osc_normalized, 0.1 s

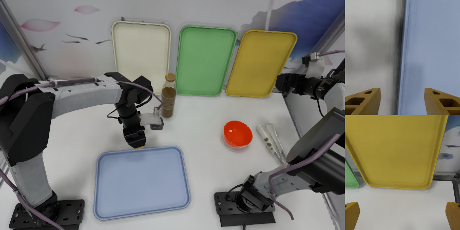R 358 -501 232, 83 6 -55, 3 -100 -6, 84. L 215 42 70, -22 -22 -95, -95 -16 26, 42. Camera -119 1 707, 57 -11 -82, -7 -99 9

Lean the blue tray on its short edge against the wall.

[0.000, 0.000, 0.000, 0.000, 0.000, 0.000, -0.79, -0.003, -0.002, -0.002, 0.010, 0.005, -0.014, 0.16]
